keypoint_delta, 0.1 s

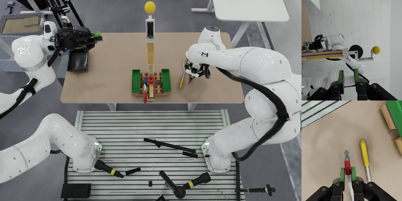R 255 968 596, -11 97 -20, -90 -1 43, 12. L -232 590 574, 98 -2 19, -1 -100 -1, 20. Camera 1043, -1 91 41, 100 1 0

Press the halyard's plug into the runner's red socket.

R458488475509505543530506532 L500500500500504500500495500
